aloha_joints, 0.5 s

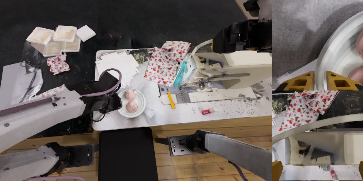R joints -13 78 98 -84 -6 -10, 277 -314 321, 47 0 -88, -1 -100 -1, 94. L joints -42 88 41 -27 8 -54, 202 63 29, 12 -28 -95, 17 -94 30, 13. Camera 53 3 568, 38 -7 -92, -8 -100 4
[-0.731, 1.531, 0.717, -0.473, 0.135, -0.935, 0.14, -0.219, 1.354, 1.716, -1.463, -0.097, -0.180, 1.00]

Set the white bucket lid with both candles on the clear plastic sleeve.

[-0.732, 1.543, 0.720, -0.471, 0.133, -0.935, 0.30, -0.219, 1.354, 1.716, -1.463, -0.097, -0.180, 1.00]
